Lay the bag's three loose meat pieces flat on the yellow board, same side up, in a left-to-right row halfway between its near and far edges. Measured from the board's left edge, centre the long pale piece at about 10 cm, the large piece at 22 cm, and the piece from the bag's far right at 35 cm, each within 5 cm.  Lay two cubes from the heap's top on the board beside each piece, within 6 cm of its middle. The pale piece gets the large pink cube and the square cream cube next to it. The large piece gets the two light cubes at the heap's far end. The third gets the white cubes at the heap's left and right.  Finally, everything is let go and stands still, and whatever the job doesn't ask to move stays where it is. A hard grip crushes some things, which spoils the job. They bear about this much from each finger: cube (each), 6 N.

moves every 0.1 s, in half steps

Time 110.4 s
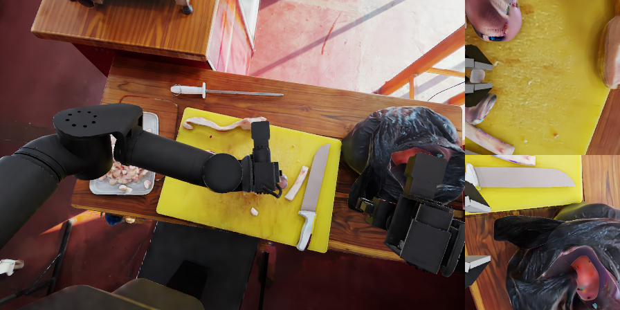C579 R586639244525596515592481467053e590562164 L525674266520598503598480503017e431602271

L501516502
L501514502
L500514500
L500512500
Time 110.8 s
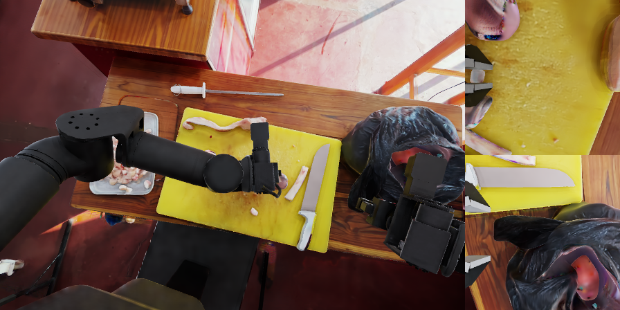C579 R586639244525596515592481467053e590562164 L525676266520598503598480504017e431603270

L501508504
L503504510
L502502508502500499509
L504500505502500499509
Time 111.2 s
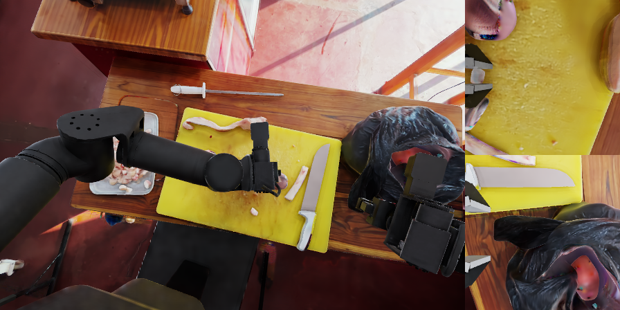C579 R586639244525596515592481467053e590562164 L525678267519598504598480504021e432603270

L503500503502500499507
hold
hold
hold
